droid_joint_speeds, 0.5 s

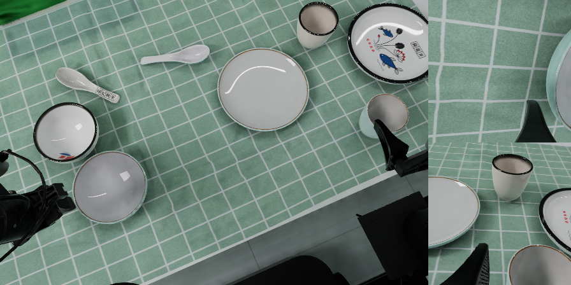R joints 3 1 0 -14 26 6, 175 -312 142, 93 -5 -36, 0 -99 12, 100. L joints 7 83 -47 -25 55 12, 258 255 87, 11 -33 -94, 13 -93 34, 37. Camera 94 54 681, 28 -11 -95, -38 -92 0

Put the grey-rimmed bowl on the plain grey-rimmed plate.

[0.00, 0.00, 0.00, 0.00, 0.00, 0.00, 0.00, -0.10, 0.12, 0.11, -0.09, -0.24, 0.04, 0.64]
